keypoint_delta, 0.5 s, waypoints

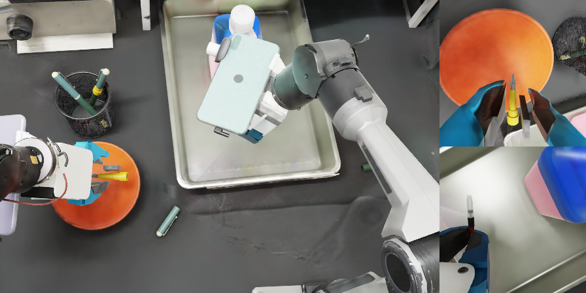R 130 796 343, -16 97 19, 39 -11 91, 3. L -117 786 243, 18 94 28, -1 -28 96, 6. Camera 866, 9 93 36, 100 -9 0

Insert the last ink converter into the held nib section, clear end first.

R472477449455481522458486511 L513482503523486512514488527
